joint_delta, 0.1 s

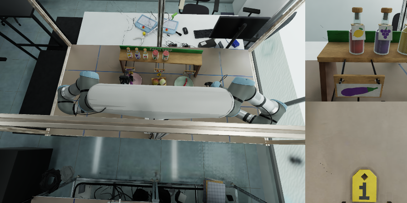R joints 38 -110 110 -52 115 57, 303 -551 47, 0 0 -100, 8 -100 0, 62. L joints -13 -85 -123 -123 -34 -73, 447 321 247, 92 -3 -39, -3 -100 1, 62. Camera -233 23 1540, 29 2 -96, 4 -100 -1

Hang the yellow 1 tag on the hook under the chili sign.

R491512477515495508499 L500500500500500500501
